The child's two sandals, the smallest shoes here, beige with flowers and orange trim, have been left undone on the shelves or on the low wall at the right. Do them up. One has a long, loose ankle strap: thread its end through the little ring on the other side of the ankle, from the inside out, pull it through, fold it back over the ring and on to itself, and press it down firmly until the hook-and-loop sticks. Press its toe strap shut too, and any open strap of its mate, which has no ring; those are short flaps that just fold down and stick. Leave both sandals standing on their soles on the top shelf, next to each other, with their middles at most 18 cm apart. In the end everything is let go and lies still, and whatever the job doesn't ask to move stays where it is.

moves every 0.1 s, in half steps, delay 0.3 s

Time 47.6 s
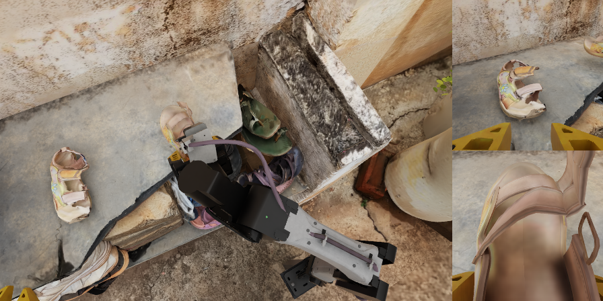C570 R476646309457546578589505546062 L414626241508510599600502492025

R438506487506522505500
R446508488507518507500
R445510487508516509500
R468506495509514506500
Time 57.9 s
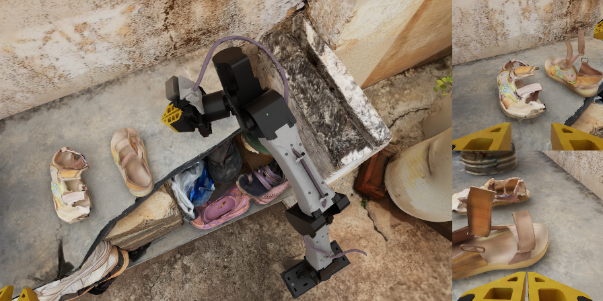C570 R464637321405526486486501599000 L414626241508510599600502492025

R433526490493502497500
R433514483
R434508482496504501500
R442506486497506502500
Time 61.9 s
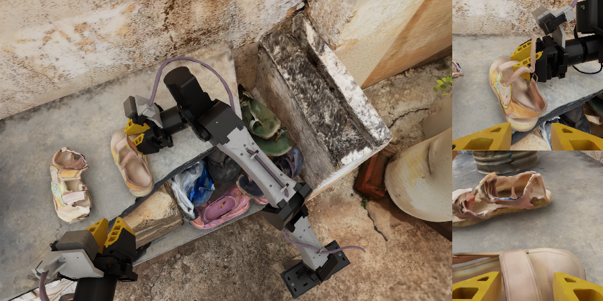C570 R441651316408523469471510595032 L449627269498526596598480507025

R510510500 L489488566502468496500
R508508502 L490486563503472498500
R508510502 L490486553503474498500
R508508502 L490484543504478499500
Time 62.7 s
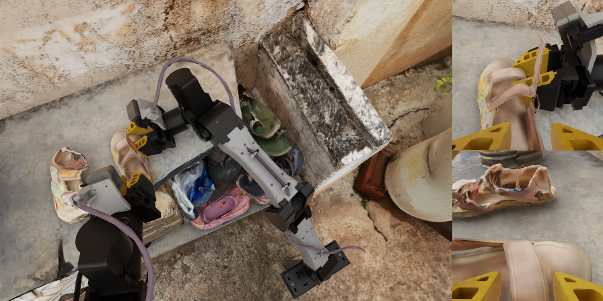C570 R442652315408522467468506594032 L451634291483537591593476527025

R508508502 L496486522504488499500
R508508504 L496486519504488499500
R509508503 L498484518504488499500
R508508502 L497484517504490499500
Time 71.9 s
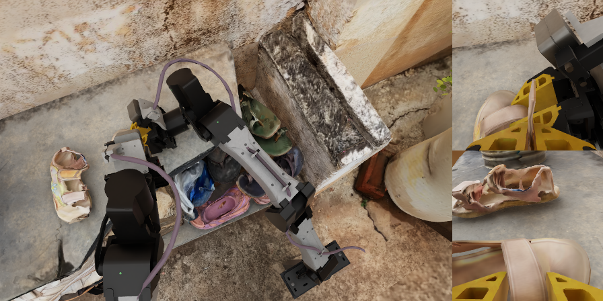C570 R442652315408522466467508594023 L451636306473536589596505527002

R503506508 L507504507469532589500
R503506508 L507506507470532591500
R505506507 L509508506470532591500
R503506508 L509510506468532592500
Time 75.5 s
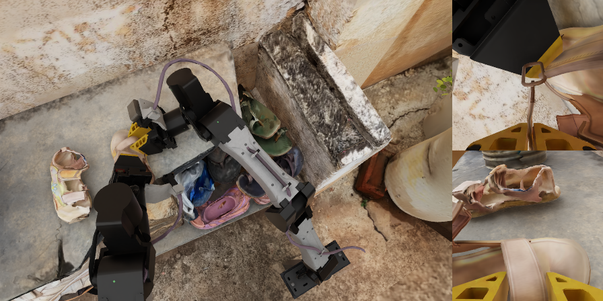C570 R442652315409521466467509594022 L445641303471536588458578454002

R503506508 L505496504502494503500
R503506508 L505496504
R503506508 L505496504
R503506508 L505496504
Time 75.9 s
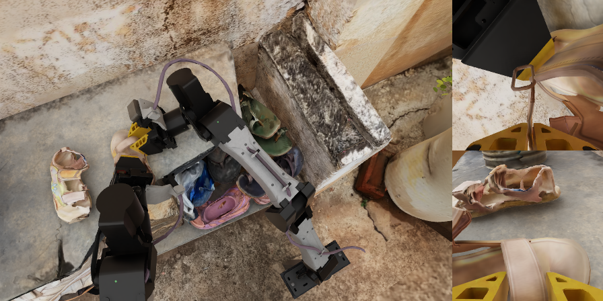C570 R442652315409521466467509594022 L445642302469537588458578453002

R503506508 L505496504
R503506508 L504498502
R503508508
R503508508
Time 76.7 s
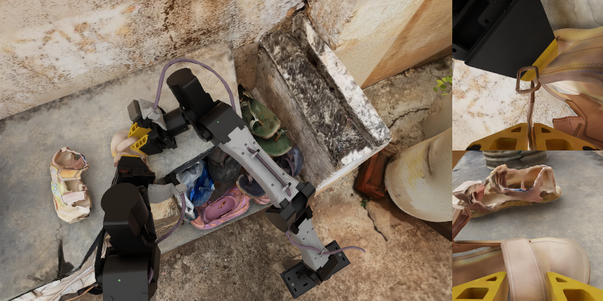C570 R443652314409521465466509594022 L446642302467536588458577453002

R503506508 L507500503
R503508508 L509502503
R503508508 L512504504
R503508508 L512506504
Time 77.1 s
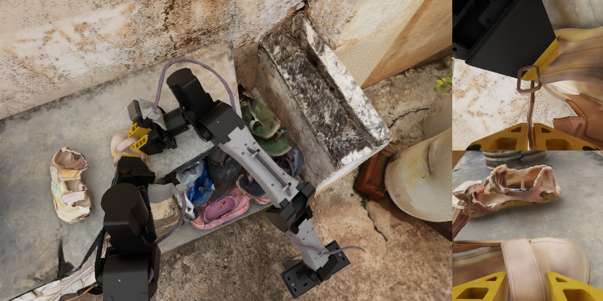C570 R443652314409521465466509594022 L446642302467535588458578453002

R503508508 L512506504
R503508508 L509508503
R503508508 L509508503
R501508509 L504506502
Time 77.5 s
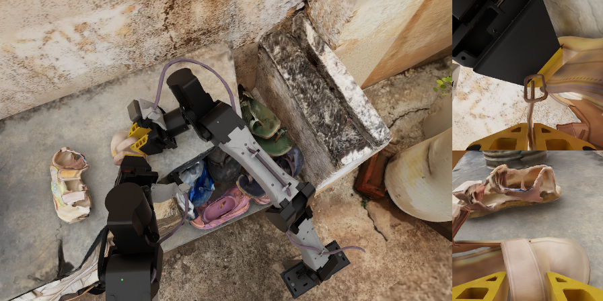C570 R443652314409521465466509594022 L447642303468535588458578454002

R503508508 L501506502
R503508508 L501504502
R503508508 L501504502
R503508508 L501504502
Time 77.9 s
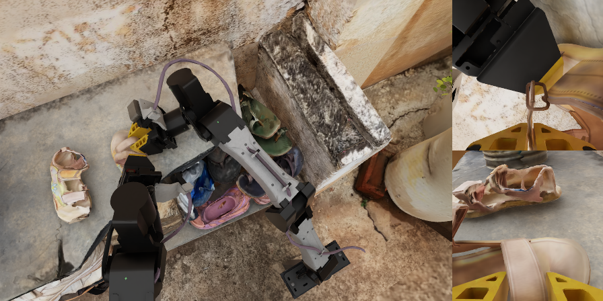C570 R443652314409521465466509594022 L449642303468535588458578453002

R503508508
R503508508
R503506508 L501504502
R503508508
R503508508
R503508508
R503508508
R503508508 L501504502
R503508508 L503506501
R503506508 L504506502
R503508508 L506506501
R503508508 L503506501
R503508508 L501504502
R503508508
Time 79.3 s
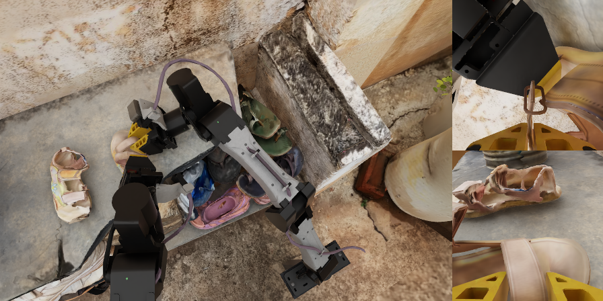C570 R443652314409521465466509594022 L449643303468535588458578454002

R503508508
R503508508
R501506509
R503508508
R503506508
R501508509
R503508508 L498502501500502500514
R503508508 L498502501500502500506
R503508508 L498504501
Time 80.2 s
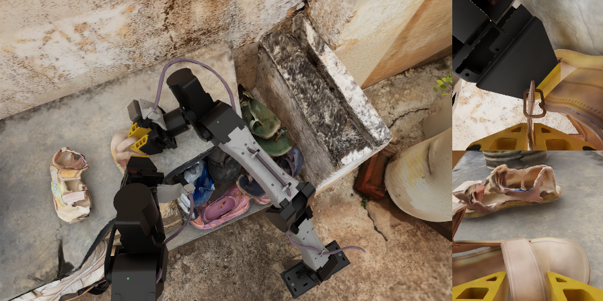C570 R443652314409521465466509594022 L450643303469535588459578454002

R503508508 L497508499
R503508508 L497508499
R503508508 L498506501
R501508509 L501506502
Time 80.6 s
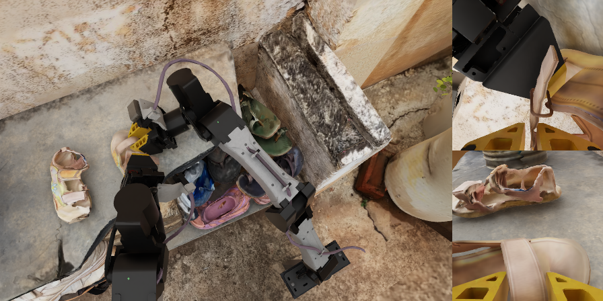C570 R443652314409521465466509594022 L450643303469534589459579455006

R503508508 L500504500
R503508508
R503508508
R503508508
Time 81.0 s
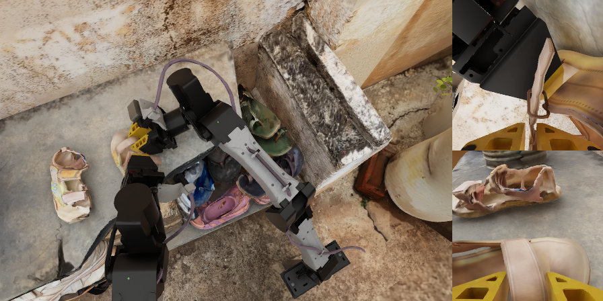C570 R443652314409521465466509594022 L450643303469535588458579454006

R503508508
R503508508
R503508508
R503508508
R503508508 L499494496499498496500
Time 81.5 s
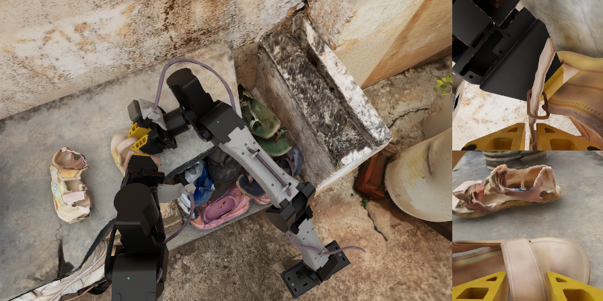C570 R443652314409521465466509594022 L450643303470535589458578455006

R503508508 L502488492500498493500
R503508508 L506478484505494479500
R503508508 L511468478510492469500
R503508508 L521462478517486454505
R503508508 L528460481523482445505
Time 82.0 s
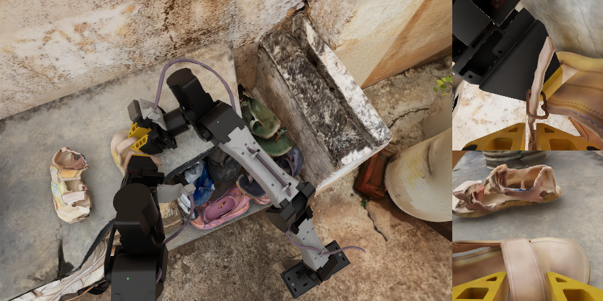C570 R443652314409521465466509594022 L450643303470536588459579454005

R501508509 L531460486529474432507
R501508509 L543462492533472424505
R501508509 L552464498537470416507
R501508509 L550468499538468414505
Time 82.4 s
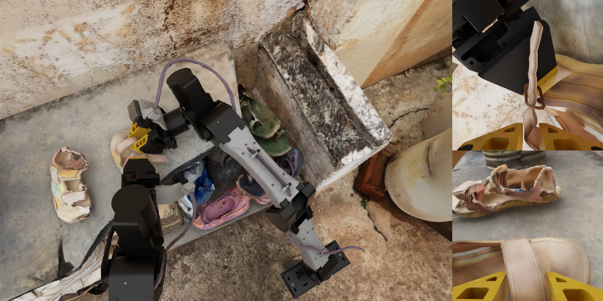C570 R443652314409521465466509594022 L450644301470539587479586454010

R501508509 L553484503538468411506
R501508509 L562502506539470408505
R501508509 L543504502528476430500
R501508509 L532508500514486454500
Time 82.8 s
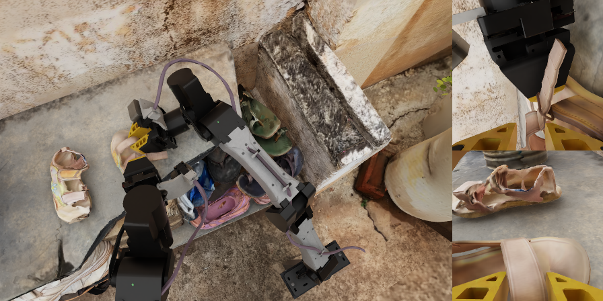C570 R443652314409521465466509594022 L455643301469538587518592466018

R501508509 L534510504506498474500
R501510509 L534512504501504484500
R501508509 L535512505499506488500
R501510509 L535512505500506490500
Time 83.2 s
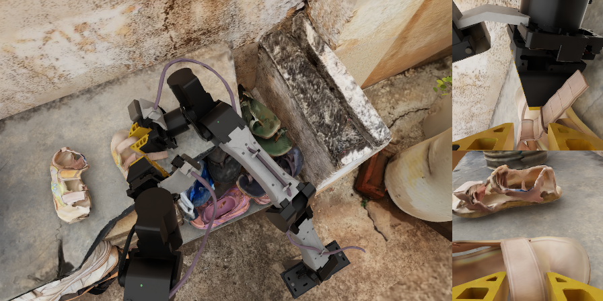C570 R443652314409521465466509594022 L457641301467534588547587484021

R501508509 L527506504500506493500
R501510509 L501492502
R500508507 L493488500
R500508507 L491488501
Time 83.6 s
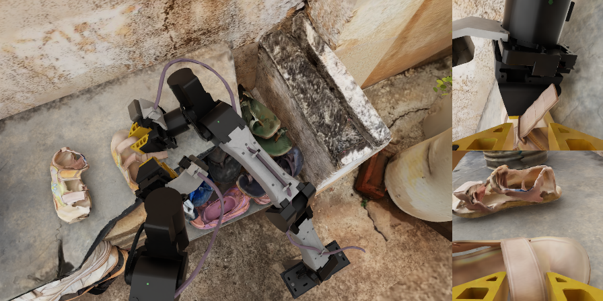C570 R443652314409521465466509594022 L462644301472537589552584481022

R501510509 L491488501
R501508509 L493488500
R500510507 L493488500
R500508507 L494486499
R500508507 L497486499
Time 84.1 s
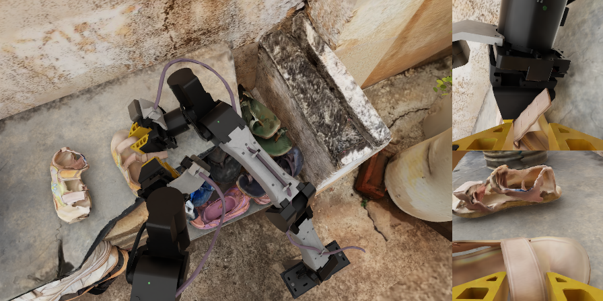C570 R443652314409521465466509594022 L462645301473538589553583481022

R500510507 L497490499
R500508507 L497496499
R500508507
R500508507
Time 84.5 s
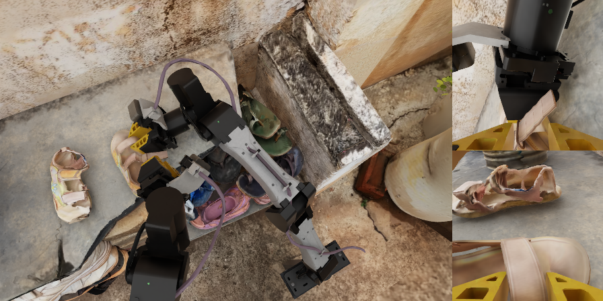C570 R443652314409521465466509594022 L463643301473537589553583482022

R500508507 L500512500
R501508509 L501524502
R500508507 L501526502
R500508507 L497534507
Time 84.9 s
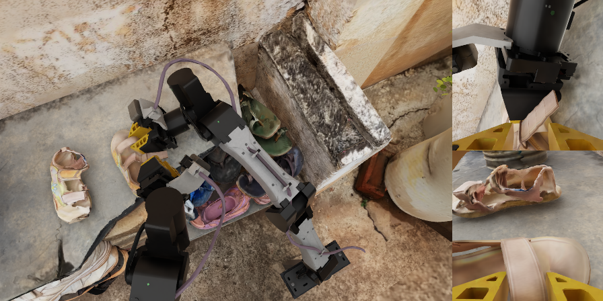C570 R443652314409521465466509594022 L463643301473536589552583482022

R500508507 L494524509
R500508507 L493524512
R500508507 L496526515
R500508507 L495524518
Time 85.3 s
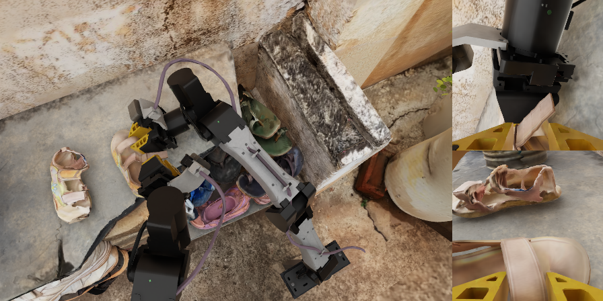C570 R443652314409521465466509594022 L462644302473535590552584483022

R500508507 L495518521
R500508507 L494506519
R500508507 L495496511
R500508507 L495492503
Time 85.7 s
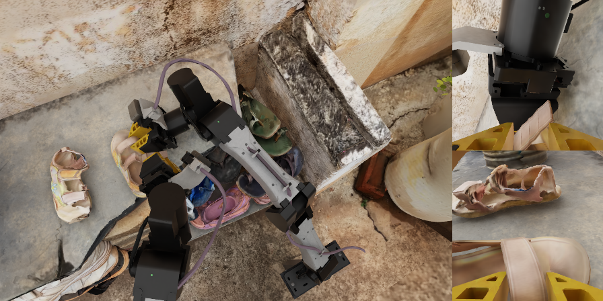C570 R443652314409521465466509594022 L463646304473536589552584482022

R500508507 L496494501
R500508507 L497496499
R500508507
R500508507
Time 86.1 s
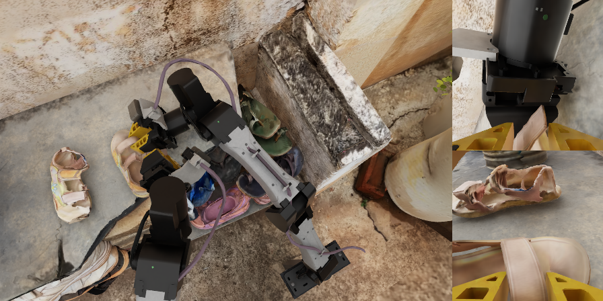C570 R443652314409521465466509594022 L462646306472536589552584482022

R500508507
R501508509
R500508507
R500508507
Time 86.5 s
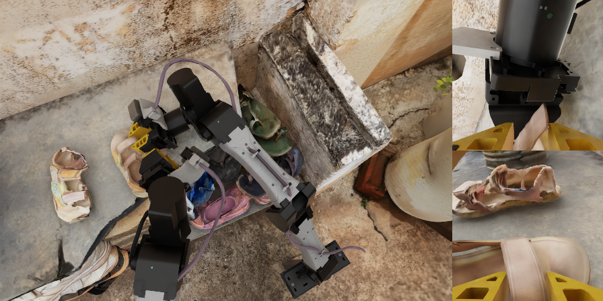C570 R443652314409521465466509594022 L462646306472536589552584482022

R500508507 L500500500500500500495
R500508507 L500500500500500500495
R500508507 L500500500500500500494
R500508507 L500500500500500500494
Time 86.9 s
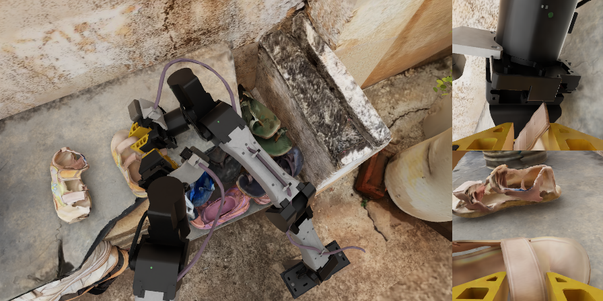C570 R443652314409521465466509594022 L462646306472536589552584482021

R500508507 L500500500500500500494
R500508507 L500500500500500500495
R500508507 L500500500500500500495
R500508507 L500500500500500500495
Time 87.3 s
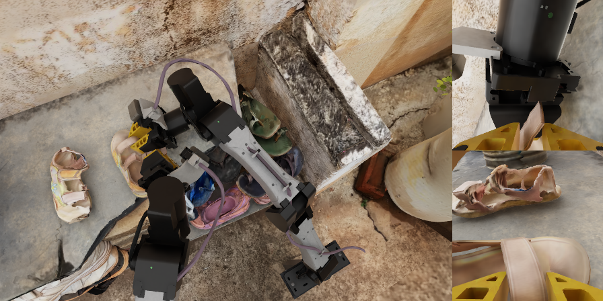C570 R443652314409521465466509594022 L462646306472536589552584482013

R500508507 L500500500500500500495
R500508507
R500508507
R500510507
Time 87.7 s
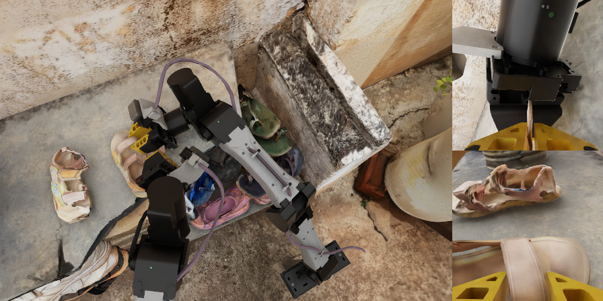C570 R443652314409521465466509594022 L462646306472536589552584482003

R500508507 L500500500500500500507
R500508507
R500508507
R500508507
R500508507
R500508507
R500510507
R500508507
R500508507 L509490506502500499500
R500508507 L516480513501498497500
R500508507 L508468516506492481500
R500508507 L497464514512486465500
R500508507 L491466511518480449500
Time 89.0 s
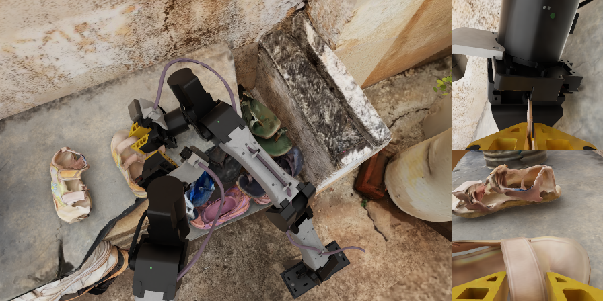C570 R443652314409521465466509594022 L462645307472536589552584482003

R500510507 L484466508523476438500
R500508507 L479468505526474429500
R500508507 L479472502528472420500
R500508507 L479476502532470415500
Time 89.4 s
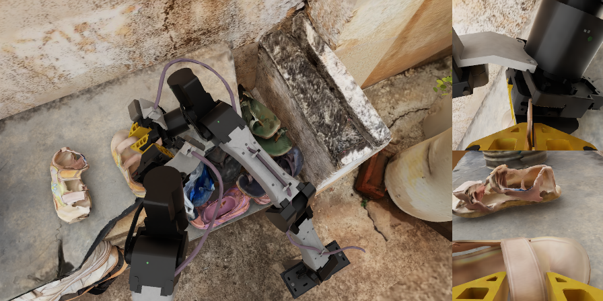C570 R443652314409521465466509594022 L461640308471537588565575489003

R500508507 L481478501532468413500
R500508507 L480482499532468413500
R500508507 L477484499532468413500
R500508507 L476488497532468413500
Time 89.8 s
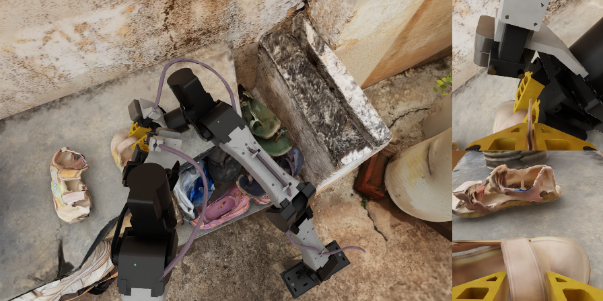C570 R443652314409521465466509594022 L456637308471537588588548509002

R500508507 L475492495532470413500
R500508507 L474494491532470413500
R500508507 L472498490532468413500
R500508507 L471504486532466413500
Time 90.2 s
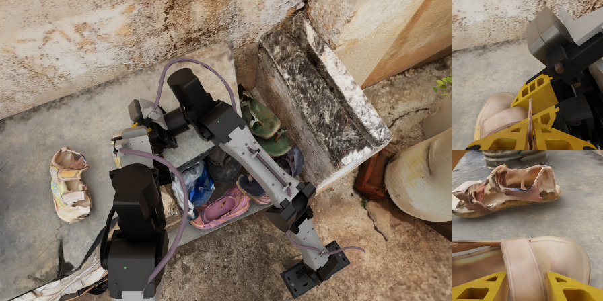C570 R443652314409521465467509594022 L452636308471537588595507529002

R500508507 L473508485532466413500
R500508507 L472512483532466413500
R500508507 L472514483530466412500
R500506507 L479512487522474437500
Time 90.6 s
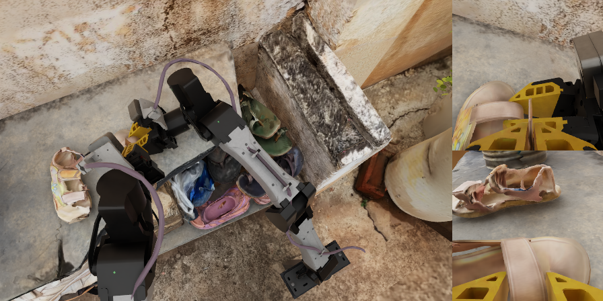C570 R443652315409521465467509594022 L448636306472537589583463541002

R500508507 L487506492515482461500
R500508507 L491504494509490482500
R500508507 L491502494506492491500
R500508507 L491502494504494495500
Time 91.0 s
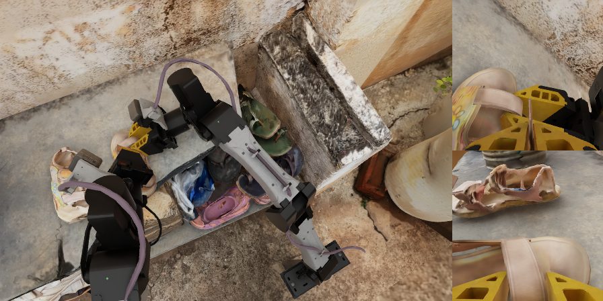C570 R443652315409521465467509594022 L445638304474537589557431545002

R500508507 L489504495503496498500
R500508507 L491502494
R500508507 L492502496
R500508507 L494500499
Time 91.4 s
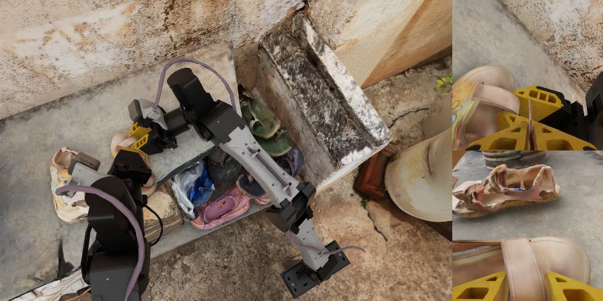C570 R443652315409521465467509594022 L445638304474536589552427545002

R500508507 L494500499
R500508507 L496500498
R500508507 L496500498
R500508507
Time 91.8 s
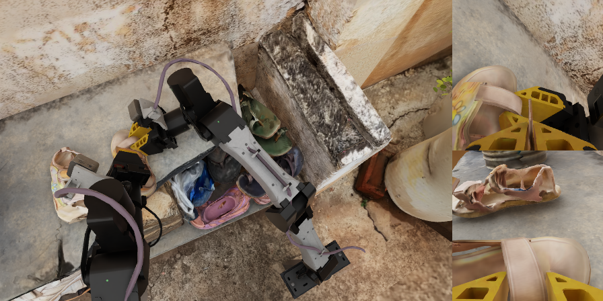C570 R443652315409521465467509594022 L444638304473536590551426544002

R500508507
R500508507
R500508507 L498498497498500504514
R500508507 L498496494497500507508
R500508507 L508488483494506519500
R500508507 L521482474490514531500
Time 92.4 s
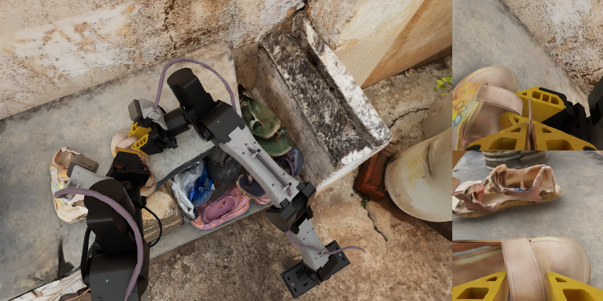C570 R443652314409521465467509594022 L444638304473536590551426545005

R500508507 L530472477477528545500
R500508507 L536464485467538554500
R500508507 L541452506461550560495
R500508507 L542464527456556564495
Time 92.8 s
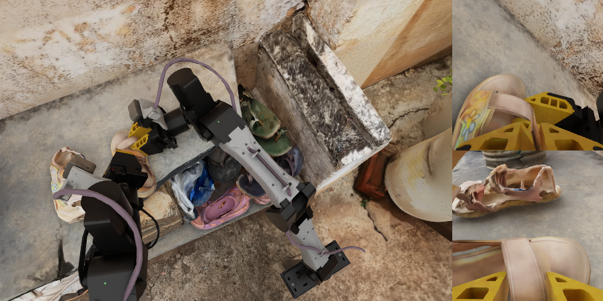C570 R443652314409521465467509594022 L442638301470537588557434548011

R500508507 L540488533468546546495
R500508507 L536498531485534527500
R500508507 L537502516493524512500
R500508507 L537500508496520505500
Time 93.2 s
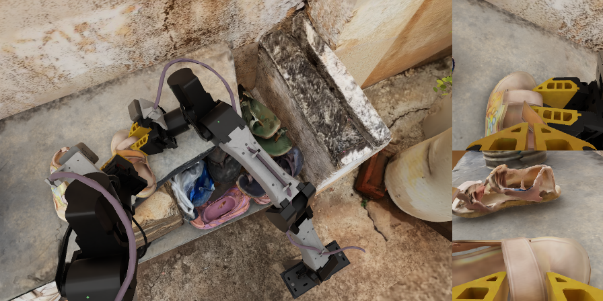C570 R443652314409521465467509594022 L443631299472548583580464548001

R500508507 L536504510496516501500
R500508507 L536504510497516499507
R500508507 L530504511499512498500
R500508507 L518510509498508497500
